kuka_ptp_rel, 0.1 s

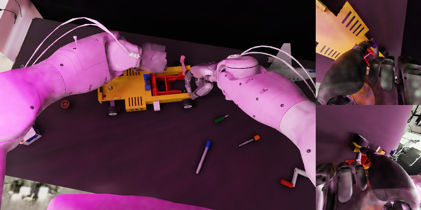R joints 92 -16 -45 54 -54 11 13, 509 -58 54, -40 25 -88, -91 -23 34, 4, tips -41 -90 193, -40 -99 191, -26 -78 97, -6 -81 91, 13 -87 80. L joints 89 -16 -36 50 -128 -23 21, 584 77 66, 41 11 -91, 37 -93 5, 11, tips -46 88 189, -46 107 190, -28 80 95, -8 83 91, 11 89 80. Camera 220 2 802, 30 5 -95, 16 -99 0

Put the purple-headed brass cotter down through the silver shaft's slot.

R: PTP_REL {A1 0.06, A2 -0.04, A3 0.15, A4 0.02, A5 0.08, A6 -0.14, A7 0.14}
R: GRIP(4.3)
L: PTP_REL {A1 -0.03, A2 0.09, A3 -0.24, A4 -0.01, A5 0.13, A6 -0.07, A7 -0.20}
L: GRIP(0.0)
